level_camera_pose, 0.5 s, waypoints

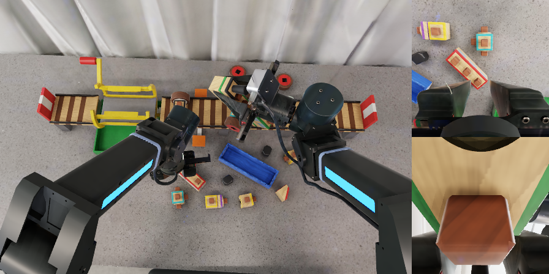R 28 532 291, -90 5 44, -43 13 -89, 31. L -81 738 167, 1 100 0, -99 1 -10, 28. Camera 845, -1 94 33, 100 1 0
R507633323410505544457513411031 L480684292501600500401501490028

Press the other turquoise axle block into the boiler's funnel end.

R507633323410505544457513411000 L479692280500600499400500492028
